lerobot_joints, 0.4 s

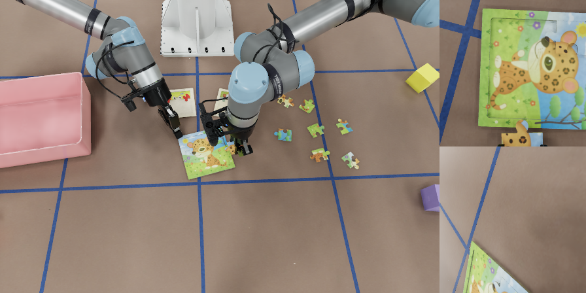R joints 16 -63 82 -34 68 133, 443 -69 18, 60 38 -71, -60 -37 -71, 0. L joints -35 -135 -78 -97 -113 9, 499 103 44, 0 1 -100, -96 -28 0, 40. Camera 849 2 815, -41 6 -91, 6 100 4
{"right_j1.pos": 16.0, "right_j2.pos": -63.1, "right_j3.pos": 82.2, "right_j4.pos": -34.4, "right_j5.pos": 68.2, "right_j6.pos": 133.4, "right_grip.pos": 0, "left_j1.pos": -34.8, "left_j2.pos": -135.4, "left_j3.pos": -78.1, "left_j4.pos": -97.0, "left_j5.pos": -112.9, "left_j6.pos": 9.4, "left_grip.pos": 46}

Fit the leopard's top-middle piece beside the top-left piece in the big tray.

{"right_j1.pos": 16.0, "right_j2.pos": -63.1, "right_j3.pos": 82.2, "right_j4.pos": -34.4, "right_j5.pos": 68.2, "right_j6.pos": 133.4, "right_grip.pos": 0, "left_j1.pos": -28.9, "left_j2.pos": -144.0, "left_j3.pos": -70.8, "left_j4.pos": -97.9, "left_j5.pos": -109.2, "left_j6.pos": 7.1, "left_grip.pos": 0}
